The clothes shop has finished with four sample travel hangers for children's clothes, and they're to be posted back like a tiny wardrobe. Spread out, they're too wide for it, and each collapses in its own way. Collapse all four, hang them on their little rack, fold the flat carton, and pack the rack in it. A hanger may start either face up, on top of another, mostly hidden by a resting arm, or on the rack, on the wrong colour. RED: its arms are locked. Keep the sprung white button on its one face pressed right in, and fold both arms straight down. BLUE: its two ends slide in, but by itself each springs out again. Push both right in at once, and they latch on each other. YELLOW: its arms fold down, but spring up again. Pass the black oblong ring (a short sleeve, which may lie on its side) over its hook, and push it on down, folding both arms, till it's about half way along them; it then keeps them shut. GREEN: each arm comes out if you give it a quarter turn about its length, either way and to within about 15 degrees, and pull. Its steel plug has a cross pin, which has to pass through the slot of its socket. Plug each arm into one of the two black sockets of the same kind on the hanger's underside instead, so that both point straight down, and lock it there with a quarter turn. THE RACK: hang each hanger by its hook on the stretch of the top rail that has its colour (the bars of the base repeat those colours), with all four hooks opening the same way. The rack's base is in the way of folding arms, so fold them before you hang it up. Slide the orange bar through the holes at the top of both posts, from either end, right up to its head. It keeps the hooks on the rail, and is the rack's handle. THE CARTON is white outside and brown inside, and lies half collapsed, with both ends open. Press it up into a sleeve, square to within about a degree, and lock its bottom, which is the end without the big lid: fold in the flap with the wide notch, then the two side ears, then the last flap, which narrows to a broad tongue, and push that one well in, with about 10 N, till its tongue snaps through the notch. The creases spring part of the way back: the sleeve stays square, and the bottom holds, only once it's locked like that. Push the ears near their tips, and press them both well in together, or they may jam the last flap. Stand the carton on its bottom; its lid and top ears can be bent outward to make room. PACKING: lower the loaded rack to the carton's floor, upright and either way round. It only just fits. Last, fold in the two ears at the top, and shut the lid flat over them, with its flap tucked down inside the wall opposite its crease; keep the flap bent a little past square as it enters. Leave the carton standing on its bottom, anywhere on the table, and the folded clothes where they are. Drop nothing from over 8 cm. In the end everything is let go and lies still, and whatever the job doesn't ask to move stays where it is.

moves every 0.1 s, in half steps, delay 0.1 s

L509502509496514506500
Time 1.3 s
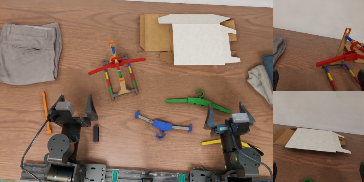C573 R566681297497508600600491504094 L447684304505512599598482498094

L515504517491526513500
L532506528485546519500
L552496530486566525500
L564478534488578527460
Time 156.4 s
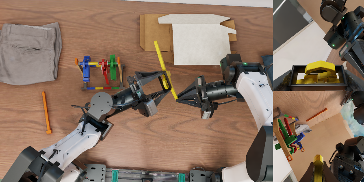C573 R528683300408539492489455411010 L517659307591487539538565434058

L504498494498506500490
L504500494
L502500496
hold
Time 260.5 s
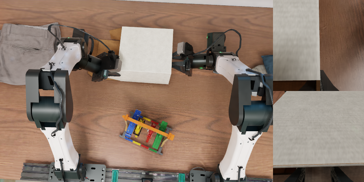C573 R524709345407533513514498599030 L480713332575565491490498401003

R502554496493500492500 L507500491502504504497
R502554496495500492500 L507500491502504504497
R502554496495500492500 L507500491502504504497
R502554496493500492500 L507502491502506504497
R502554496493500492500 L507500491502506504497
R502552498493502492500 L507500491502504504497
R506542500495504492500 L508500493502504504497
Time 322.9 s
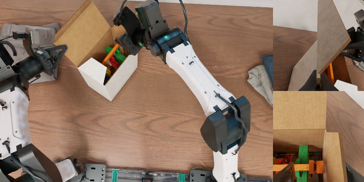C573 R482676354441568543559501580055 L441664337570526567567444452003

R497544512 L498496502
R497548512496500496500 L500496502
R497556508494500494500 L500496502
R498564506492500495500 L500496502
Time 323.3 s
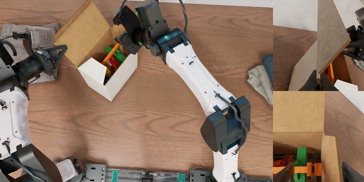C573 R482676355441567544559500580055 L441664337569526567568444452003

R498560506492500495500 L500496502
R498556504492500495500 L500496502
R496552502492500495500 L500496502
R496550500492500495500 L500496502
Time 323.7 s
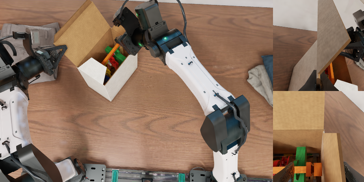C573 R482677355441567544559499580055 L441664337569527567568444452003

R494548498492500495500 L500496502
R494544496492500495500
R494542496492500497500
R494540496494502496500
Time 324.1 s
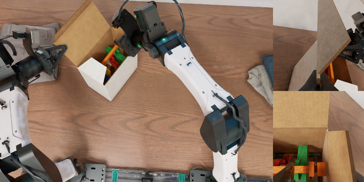C573 R481679354441568543559500581055 L441664337569527567568444452003

R496538500494502496500
R498532500494502496500
R498530500492500497500
R498530500492500497500
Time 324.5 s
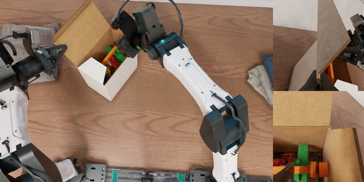C573 R481680354442568544559499581055 L441664337569527567568444452003

R498528500492500499500
R498528500492500499500
R498528500494500498500
R498526500494500498500
R498526500494500498500
R498526500494500498500
R498524500494500498500
R498524500494500498500
R498510498
R500510498
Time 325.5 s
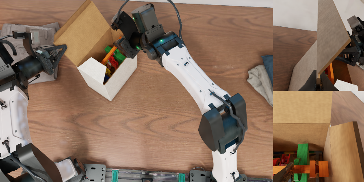C573 R481682354442569543559500580055 L441663337569527567568444452003

R500510498
R500510500
R500510500
R500508498
R500508498
R500508498
R500508498
R500508500
R500510500
R500512500
R502516500
R502518500
R502518500
R502518500
R502518498
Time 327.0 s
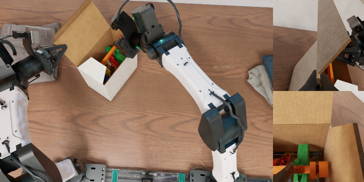C573 R480682354441569542559501581055 L441663337569527567568444452003

R500518494
R499518492
R497518490
R497518488
R497518484
R497518486
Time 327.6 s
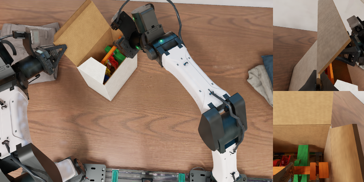C573 R480682355441568543559501581055 L441663337569527567568444452003

R497518486
R497518486
R497518484
R497518486
R497518486
R497518486
R497518486
R497518486
R497518486
R497518486
R497518486
R497518486
R497508492
R500500500
R498496500
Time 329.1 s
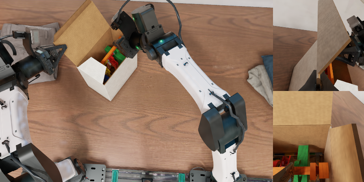C573 R480682355441569543560501580055 L441663337569527567568444452003

R498494500
R500494502502500498483
R502494506502500498483
R505496510502500498491
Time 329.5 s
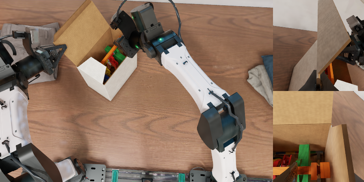C573 R480682354442570541559502580043 L441663338569527567568444452003

R509496511
R509496511504500498493
R507496510504500498493
R507496508
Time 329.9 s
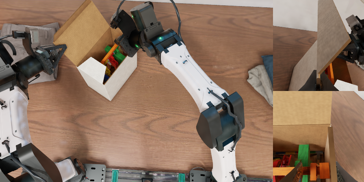C573 R480682355442570541559503580035 L441663338569527567568444452003

R504496506
R504496506
R504496506
R504496506504500500494
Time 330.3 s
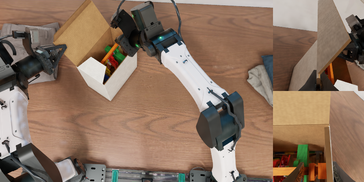C573 R480682355442570541559502580033 L441663338569527567568444452003

R504496506504500500494
R504496504
R504498502
R502498502
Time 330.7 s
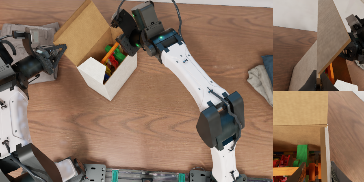C573 R480682356442570541559502580028 L441663338569527567568444452003

R502498502
R502496502502500500495
R502498500502502500495
hold
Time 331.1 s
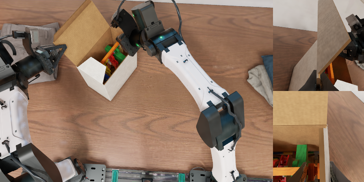C573 R481682356442570542559501581026 L441663338569527567568444452003

hold
hold
hold
R502498498498502500495
R502498498498502500495
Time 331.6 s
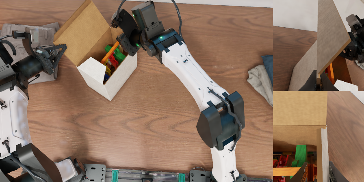C573 R481682356442570542559500581024 L441663338569527567568444452003

hold
R502498498498502500507
hold
R500498496498502500504
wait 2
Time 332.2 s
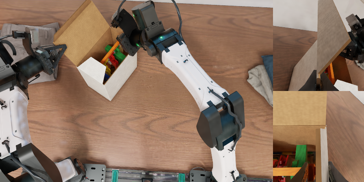C573 R481682356442570542559500581023 L441663338569527567568445452003

hold
R498500496
R498498496
R498500496
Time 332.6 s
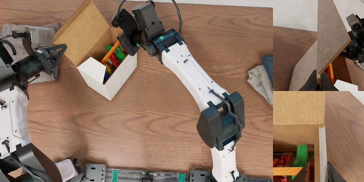C573 R481682356443570543560500580021 L441663338569527567568445452003

R498498496
R498498496
R498500496
R498498496
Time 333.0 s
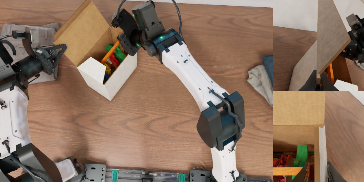C573 R481682356443570543560500580021 L441663338569527567568445452003

hold
hold
hold
R498496498
hold
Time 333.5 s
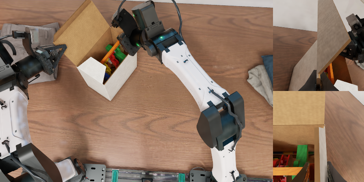C573 R481682356443570543560500580021 L441663338569527567568445452003

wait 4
R498498498500500500514
hold
R498496500502498500496
R498496500504494500490
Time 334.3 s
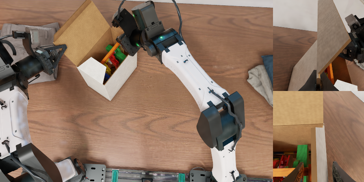C573 R481682356443571542561502579031 L441663337569526567568444452003

R500496502506494498495
R500496502504494500500
R500496502504494500500
R498498502504494500500
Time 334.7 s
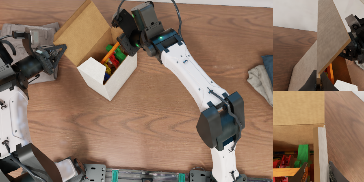C573 R481682356443571542561502579025 L441663337569526567568444452003

R498498502
R500498502
R500498502
hold
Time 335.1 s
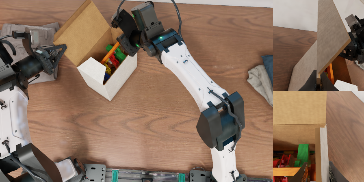C573 R481682356443571542560500580024 L441663337569526567568444452003

hold
R500498502500500502509
R500498502500502502509
hold
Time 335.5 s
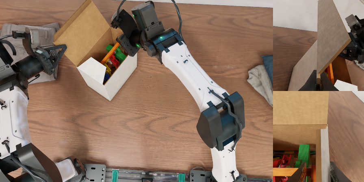C573 R481682356442570541559501581030 L441663337570526567568444452003

R502500504
R502500504
R502500504
R504486502500502500517
R504472502500502500517
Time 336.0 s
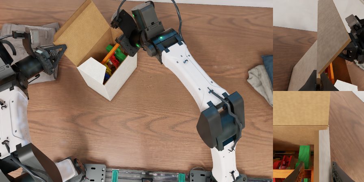C573 R480682356442570541558501581037 L441663337570526567568444452003

R508456495509502509508
R512440493517502521500
R521426485522502531500 L496502502
R528416474520502533500 L496502502
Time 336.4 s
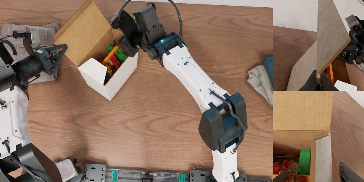C573 R480681355438565544558500582049 L442663337571526566566443451003

R523420480516504525500 L492504503
R521424490511504517500 L492504503
R514428499509504511500 L492504503
R514432501511504509500 L492504503
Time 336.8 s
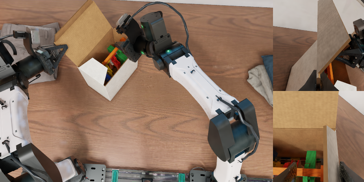C573 R481679352433558546558502582049 L442663337571525566566443451003

R512430501511502509500 L492504503
R514432501511502509500 L494504502
R512438503511502507500 L494504502
R508456503506502506500 L494504502
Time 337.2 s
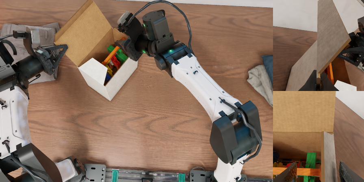C573 R482674352431555548558502581049 L442663337571525566566443451003

R502480504 L494504502
R498494504 L496502502
R498496504 L498502502
R498496504
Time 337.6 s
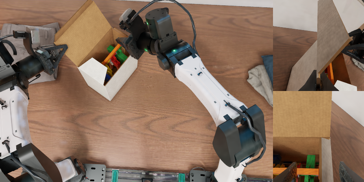C573 R483671352431553549558502581049 L442663337571526566566444451003

R498496504
R498498504 L496502500
L498502500
R500504502
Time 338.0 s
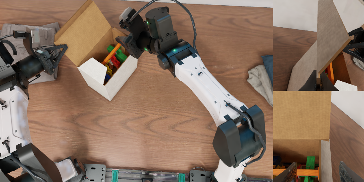C573 R483669352430552549558501581049 L442663337570526566567444451003

R500506502
R500508500
R500508500
R500508500
R500508500
R491506485502502502500
R482504469504502506500
R481512461
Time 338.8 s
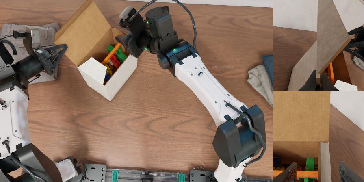C573 R482669352430550550559501581049 L441663337570526566567444451003

R479510455
R477502457
R481504459
R479510455
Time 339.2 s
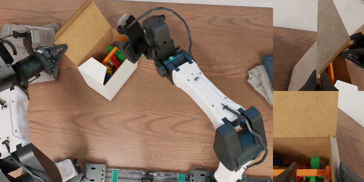C573 R480672349430550552560501580049 L441663337570526567567444451003

R475518454
R477524455
R477530457
R479526461496496498500
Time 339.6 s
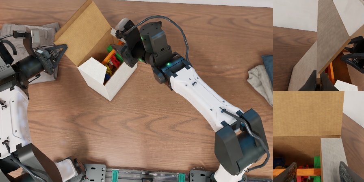C573 R479674347431548554562500579049 L441663337570526567567444451003

R484522465496496498500
R500486464496494498500
R513456461496494498500
R528438444491494491500
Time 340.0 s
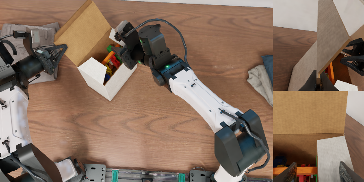C573 R479675345432550554562500579049 L441663337570526567567444451003

R538420439491494487500
R537420433493494482500 L510494493513500515497
R535426431494494478500 L521488485526500532497
R535442431494494474500 L528484476537500548497
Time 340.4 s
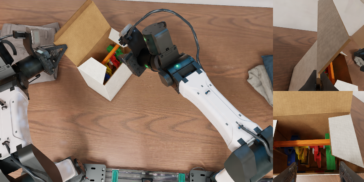C573 R486669334438565544561506579049 L442663337569527567569447451003

R538452435494496470500 L532486476542500555497
R538456435494496468500 L529494478544500559497
R535456433494496468500 L529498480546500559497
R519460459503496480500 L529504480546500561497
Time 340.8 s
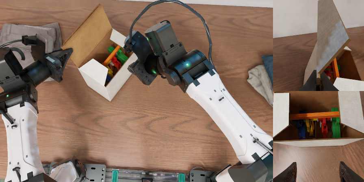C573 R494665322450581532561507579049 L447660332561530573579477443003

R507468485511496491500 L531508480544500561497
R500482496512496497500 L519510489531500544497
R502488494510496497500 L506510498518500527497
R501488492508496497500 L494512506509498515497
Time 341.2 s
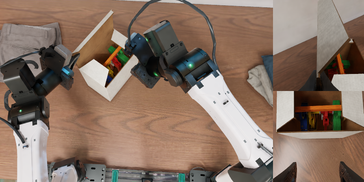C573 R496662319454583531562504579049 L452659328555530578580509440003

R501488492508496497500 L494510506507498510497
R499490492508496497500 L496508504505498508497
R498496494 L496508504505498508497
L498506504502500506497
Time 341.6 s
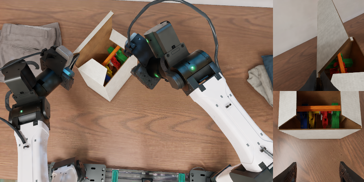C573 R496660318454582534560501580049 L452660329553530579580513441003

R502510500 L498504502
R502510500
R500506500
hold
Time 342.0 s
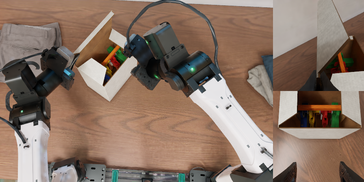C573 R496660318455582534560500580049 L452660329553530579579515441003

hold
hold
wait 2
R500502500498500500460 L508508495513500519497
R500502500498500500460 L517516487529500536497
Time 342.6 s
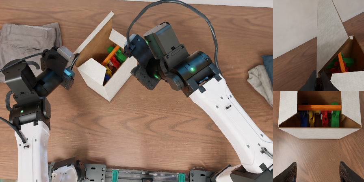C573 R496660318455582534560500580039 L452660329553530579579517441003

R500502500498500500472 L528522476544500555498
R500502500498500500490 L536528469551500567497
L534536472553498572497
L530544474553496574497
